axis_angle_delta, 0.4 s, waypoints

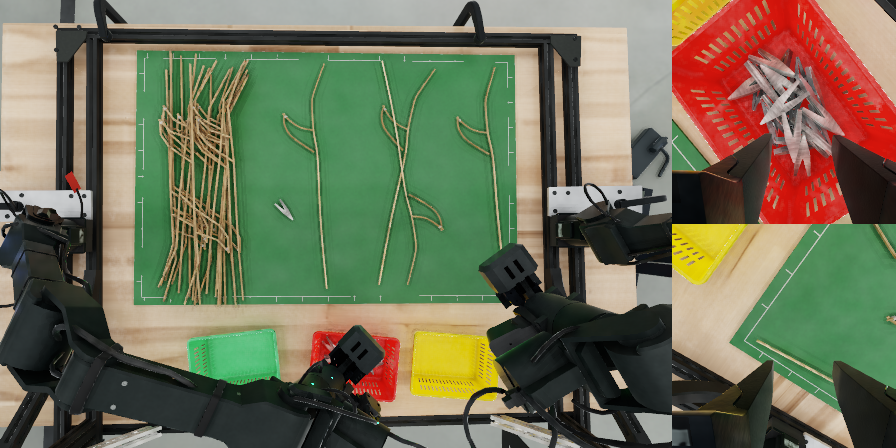R -104 -280 166, 2 -2 -100, 81 58 0, 31. L -231 -21 93, -14 -29 -95, -72 68 -11, 31. Camera 0 0 703, 2 -3 -100, -1 -100 3

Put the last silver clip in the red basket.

right position: 0.0 0.0 0.0; rotation: -0.81 -0.53 -0.26 0.1; gripper: 3.2
left position: 15.3 2.4 -2.4; rotation: 0.71 -0.68 -0.19 12.1; gripper: 3.2
